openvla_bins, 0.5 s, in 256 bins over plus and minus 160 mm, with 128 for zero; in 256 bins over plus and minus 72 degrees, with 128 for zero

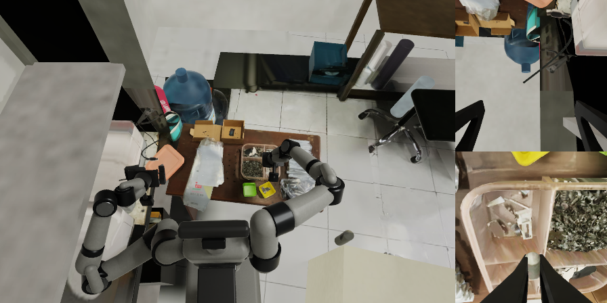R 205 65 1332, -9 33 94, -99 -7 -7, 10. L -289 59 995, -1 -40 92, -100 2 0, 89. Camera 1281, 0 -47 -88

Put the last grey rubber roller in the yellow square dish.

111 129 90 132 141 170 0 128 128 128 128 128 128 253
